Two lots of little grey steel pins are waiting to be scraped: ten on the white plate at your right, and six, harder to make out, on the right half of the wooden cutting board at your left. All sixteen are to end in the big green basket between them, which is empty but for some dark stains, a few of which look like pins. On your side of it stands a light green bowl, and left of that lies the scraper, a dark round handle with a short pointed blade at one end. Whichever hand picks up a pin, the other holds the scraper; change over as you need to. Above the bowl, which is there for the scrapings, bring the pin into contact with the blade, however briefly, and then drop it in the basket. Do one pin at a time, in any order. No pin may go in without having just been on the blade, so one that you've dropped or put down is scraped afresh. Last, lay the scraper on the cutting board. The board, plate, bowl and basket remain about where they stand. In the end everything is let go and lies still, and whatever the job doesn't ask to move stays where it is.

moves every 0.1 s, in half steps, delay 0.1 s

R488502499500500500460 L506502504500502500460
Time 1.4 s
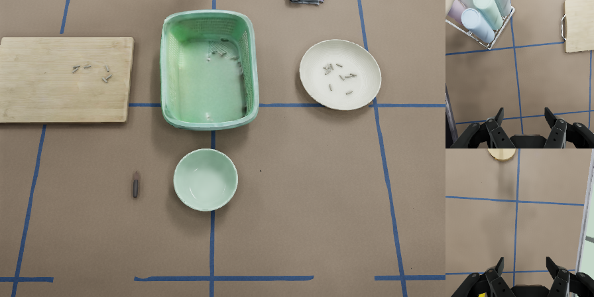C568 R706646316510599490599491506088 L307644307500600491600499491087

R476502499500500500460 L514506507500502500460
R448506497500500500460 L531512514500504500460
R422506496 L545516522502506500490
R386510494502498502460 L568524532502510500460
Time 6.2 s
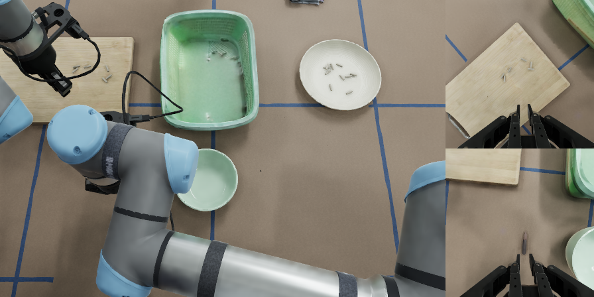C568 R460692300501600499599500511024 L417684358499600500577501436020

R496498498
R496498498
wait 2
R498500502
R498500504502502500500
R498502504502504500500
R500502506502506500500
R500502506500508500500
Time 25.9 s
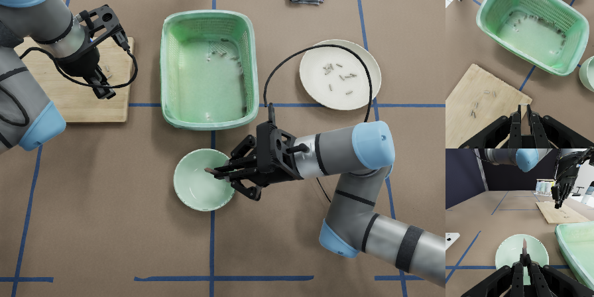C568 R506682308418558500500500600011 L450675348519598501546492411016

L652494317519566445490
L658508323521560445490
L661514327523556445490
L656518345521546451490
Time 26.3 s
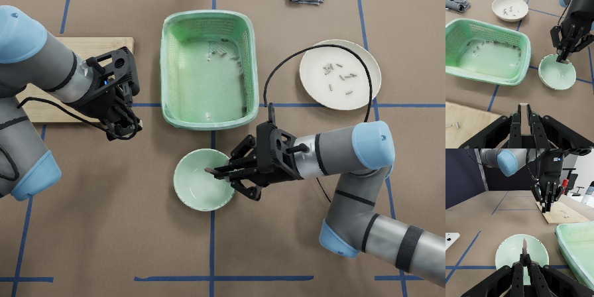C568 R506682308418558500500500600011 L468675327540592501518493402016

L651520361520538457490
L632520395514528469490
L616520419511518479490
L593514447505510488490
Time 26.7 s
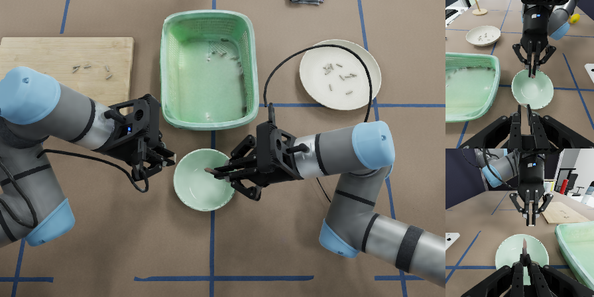C568 R506682308418558500500500600011 L485677312555584500503499400016

L572512464504506494490
L547508477
L529506486
L516504491
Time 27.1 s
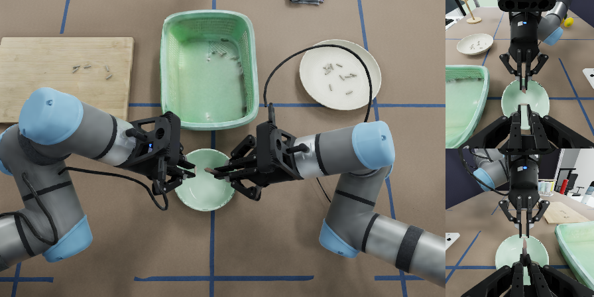C568 R506682308418558500500500600011 L493678309557582500500500400016

L510504493
L504502496
L504502496
L502502496
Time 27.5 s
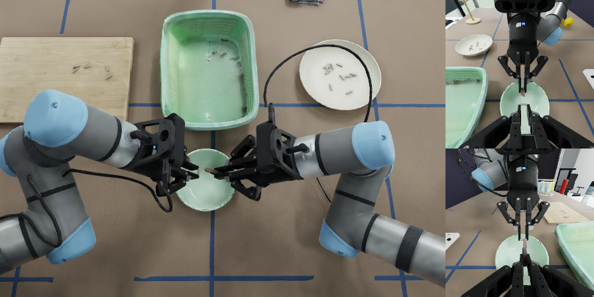C568 R506682308418558500500500600011 L494678308557582500500500400016

L502502496
L502502496
L502502496
L502502496
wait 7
L500498502
L502496504
L504492504
L506490506
L508488506
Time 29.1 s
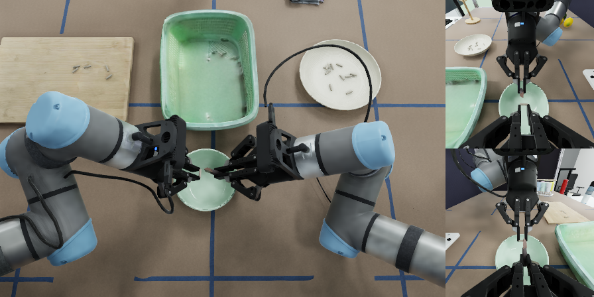C568 R506682308418558500500500600011 L495678308557582500500500400016

L508486506
L508486506
L508486506
L508486506
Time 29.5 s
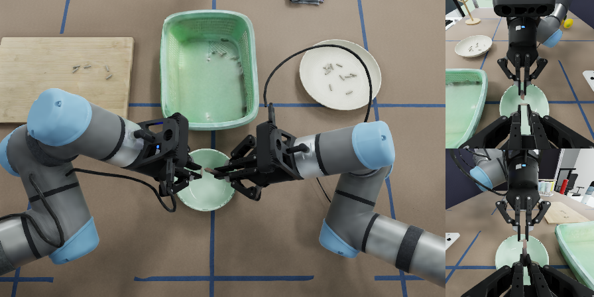C568 R506682308418558500500500600011 L496677308557582500500500400016

L506488506
L506490506
L504494504
L502496504
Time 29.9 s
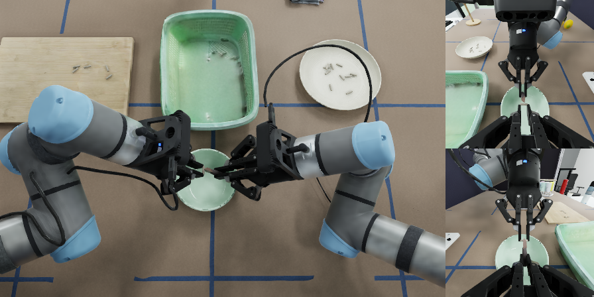C568 R506682308418558500500500600011 L497676308557582500500500400016

L500496502
hold
hold
hold
L502498502
L504496502
L504498502
L504498502
L502498502
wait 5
L498496502
L494494504
L487488523
L480484541500500502490
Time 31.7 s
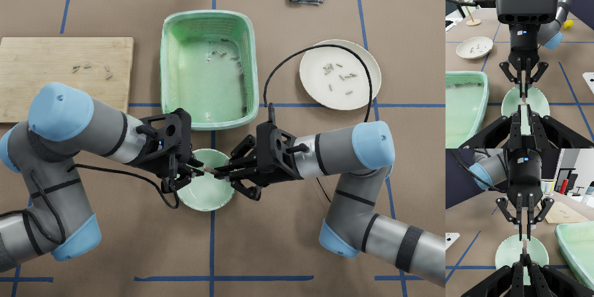C568 R506682308418558500500500600011 L497675309557582500500500400016

L480476577498500508490
L480472609499500514490
L486472643499500520490
L491476665499500524490
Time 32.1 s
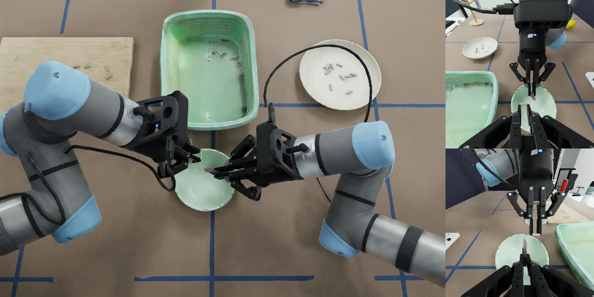C568 R506682308418558500500500600011 L495672319554584500500500400016

L492496675500500530490
L492516677500498534490
L487546669500498538490
L485570663498498540490
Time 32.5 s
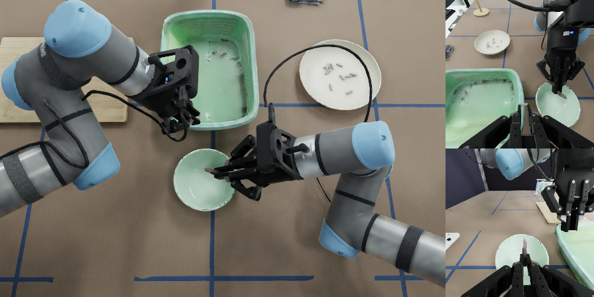C568 R506682308418558500500500600011 L494672340543590500500500400016

L482580647498500540490
L481584633498500538490
L482570605500500532490
L485558583499500526490
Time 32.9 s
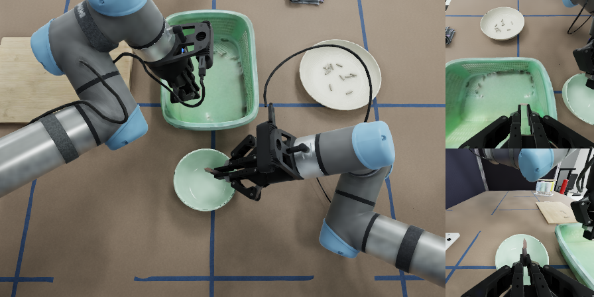C568 R506682308418558500500500600011 L493680356530595500500500400016

L489538553501500516490
L492524533501500510490
L495514516
L496508508
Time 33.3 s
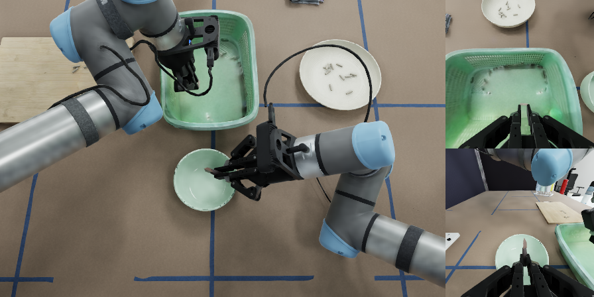C568 R506682308418558500500500600011 L492685363522598500500500400016

L496506504
L496504502
L498504502
L498502500
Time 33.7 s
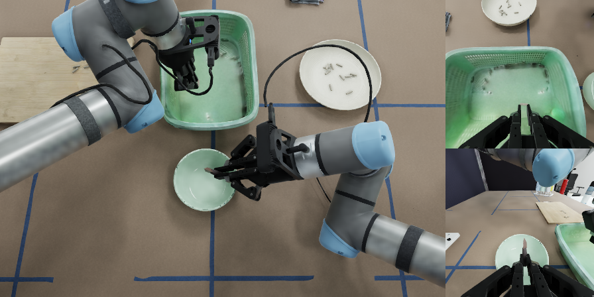C568 R506682308418558500500500600011 L491686364522598500500500400016

hold
L498500500500500500514
L498500500500500500510
L490488503500504502510
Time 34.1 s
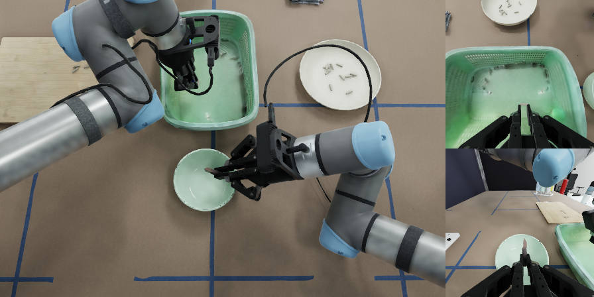C568 R506682308418558500500500600011 L491686364522598500500500400016

L484476505500508504510
L463446512504520506508
L443422517505530510500
L403412529509550514500
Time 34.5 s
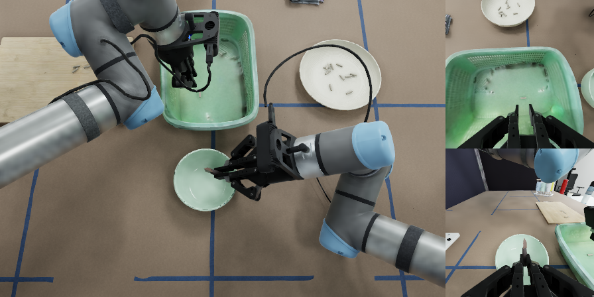C568 R506682308418558500500500600011 L490682365520598500496501400026

L374406537511566519500
L340430549511586523500
L315454556512602527500
L301494563509610526491
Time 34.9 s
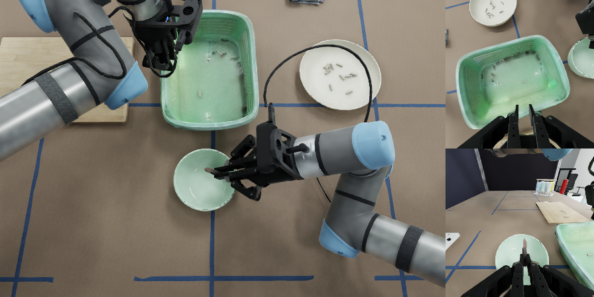C568 R506682308418558500500500600011 L474671371512599500466505406026

L293526566507616526491
L303564563505610520491
L313594558503604516490
L342608549501584510500
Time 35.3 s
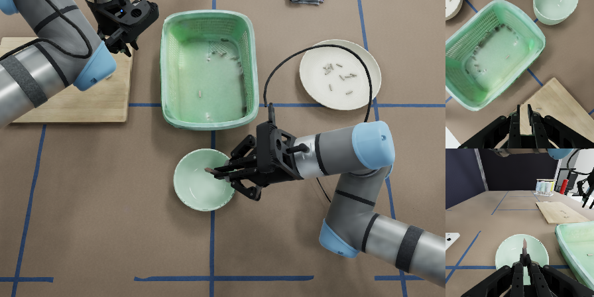C568 R506682308418558500500500600011 L454673378504600500430503428018

L372612539500568506500
L409596525500546502500
L439578515500530502500
L462552506500516500500
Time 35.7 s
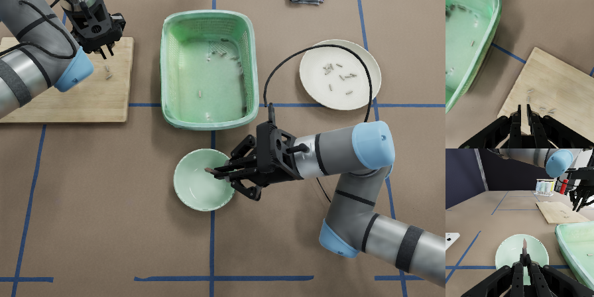C568 R506682308418558500500500600011 L439685383501600500412501453016

L478534501500508500500
L488520499
L494514496
L496510494
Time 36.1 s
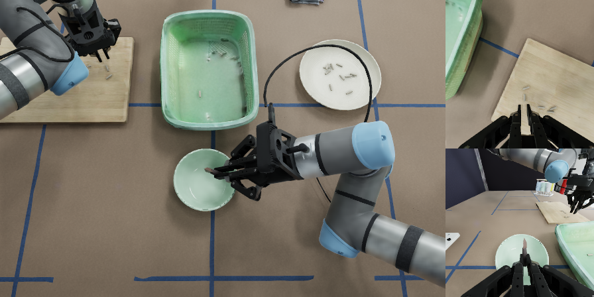C568 R506682308418558500500500600011 L435690384501600501410501457016

L496508494
L498506494
L498506494
L498506494
L498506494
L498506496
L498504496
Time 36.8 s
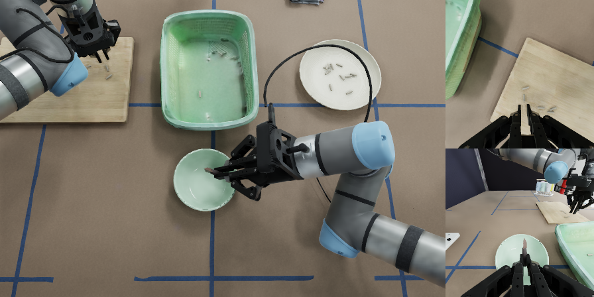C568 R506682308418558500500500600011 L435690384501600500409501458016

L498502498
L498502498
hold
L500504498
L502506496
L504510494
L504516494498498502500
L504520494
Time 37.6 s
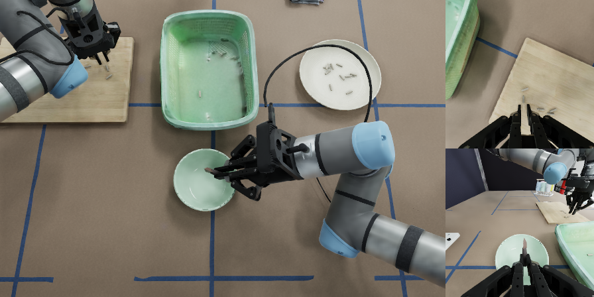C568 R506682308418558500500500600011 L435691383501600500409501458016

L504522494
L508518498
L508512500
L508508500
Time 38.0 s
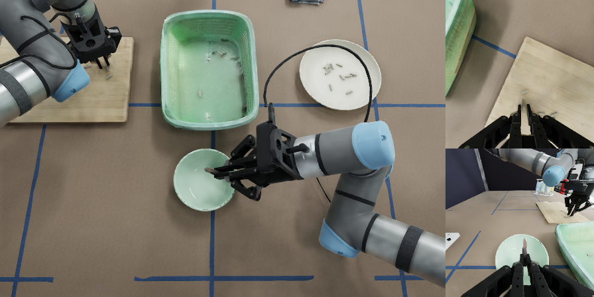C568 R506682308418558500500500600011 L435694382500600499410499457016

L506504502
L506500502502500500484
L506498502502500500484
L506498502502500500484
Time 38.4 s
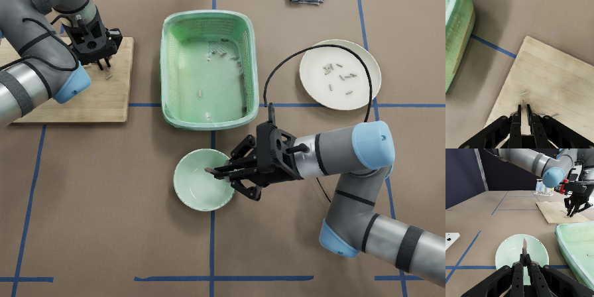C568 R506682308418558500500500600011 L435695382500600499410499457016

L506498500
L504498500500500500493
hold
hold
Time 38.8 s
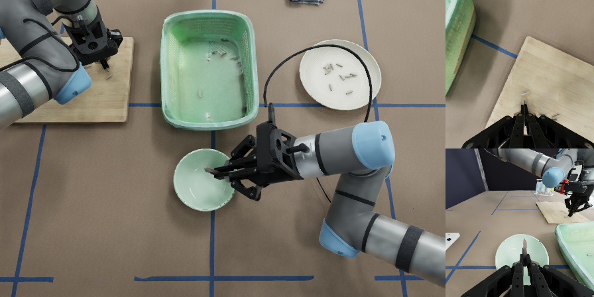C568 R506682308418558500500500600011 L435695382499600500410499457004

hold
L502488500
L504478500500498498496
L513456483500484498496
L518436467500470498496
L530416432500440498496
L545404401500416498496
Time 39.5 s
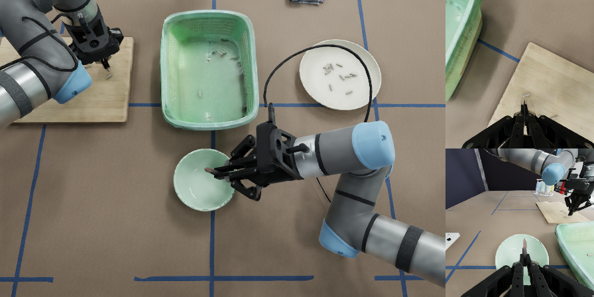C568 R506682308418558500500500600011 L437690379500600499413500450004

L563402368500394496496
L577406341498380494496
L593418327495382486496
L602432320493390476496
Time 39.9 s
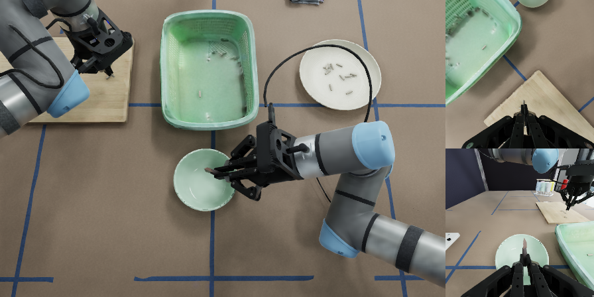C568 R506682308418558500500500600011 L444680366502600499438501422004

L616454317490410463496
L628472317489426451496
L638486316489444441496
L644494318488454435496
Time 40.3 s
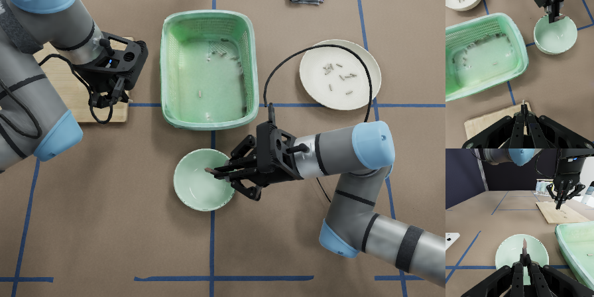C568 R506682308418558500500500600011 L459674342518598500477504403004

L646500322486462433496
L647504328486468433496
L642506350487474443496
L635508370487480451496
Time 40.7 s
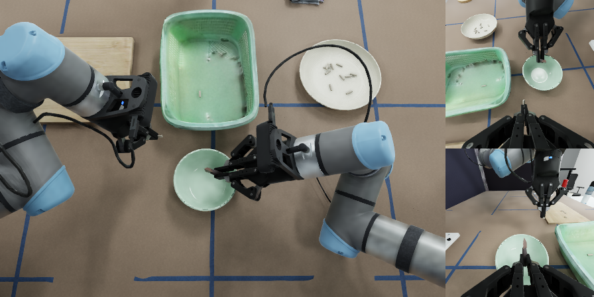C568 R506682308418558500500500600011 L477675321544590500493503400004

L617510403490486466496
L600512432493490478496
L576508458497494488496
L561504477498496494496
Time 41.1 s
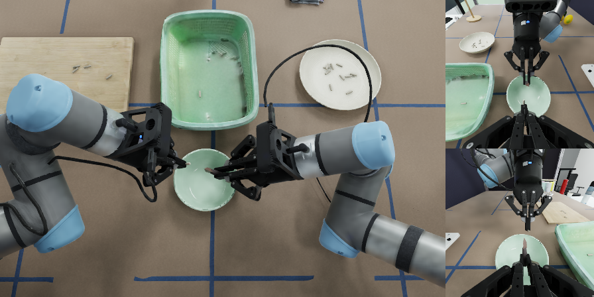C568 R506682308418558500500500600011 L489676311555583500499500400004

L541502488
L528500494
L518498499
L510498501
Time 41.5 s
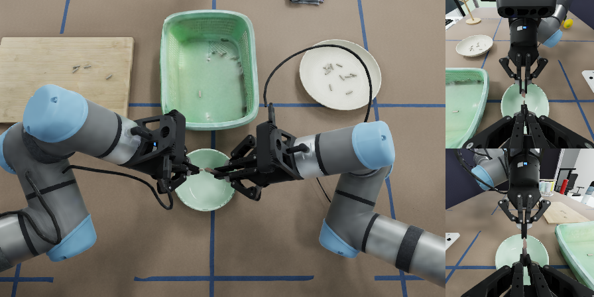C568 R506682308418558500500500600011 L495677308557582500500499400004

L506498502
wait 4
L496496502
L490494505
L485488525
L480482543502502502496
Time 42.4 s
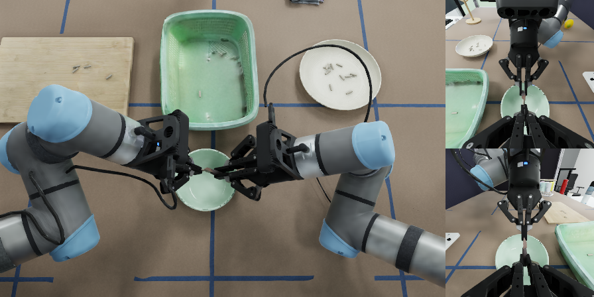C568 R506682307418558500500500600011 L496676309557582500500499400004

L480470581500500508496
L484464613501500514496
L494464647501500520496
L501466668501500524496
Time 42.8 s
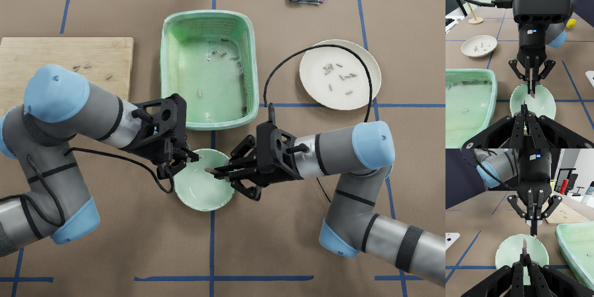C568 R506682307418558500500500600011 L494673318554584500500500400004

L508486678500500528496
L510508680500500532496
L510538674500500538496
L509562668500500540496
